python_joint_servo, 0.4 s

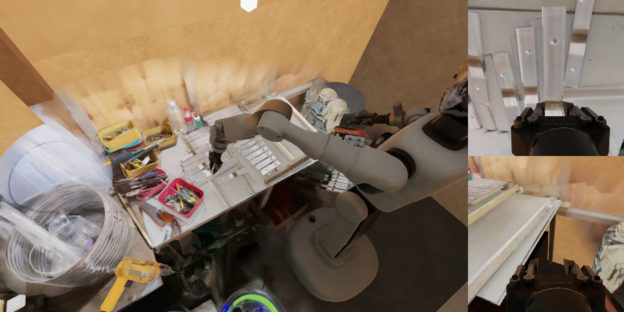R joints -59 -12 -31 127 73 15 15, 385 -319 150, 77 28 -57, 34 -94 1, 45. L joints -39 -53 142 -60 -45 4 47, 528 561 68, -1 28 -96, -100 -3 0, 33. Camera -75 755 1079, 51 -28 -81, -49 -87 -1
right.servo_j([-1.034, -0.214, -0.541, 2.219, 1.278, 0.255, 0.256])
right.gripper.move(0.045)
left.servo_j([-0.683, -0.932, 2.477, -1.048, -0.780, 0.065, 0.817])
left.gripper.move(0.033)

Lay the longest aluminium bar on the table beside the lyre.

right.gripper.move(0.046)
left.servo_j([-0.691, -0.932, 2.478, -1.052, -0.778, 0.068, 0.818])
left.gripper.move(0.000)
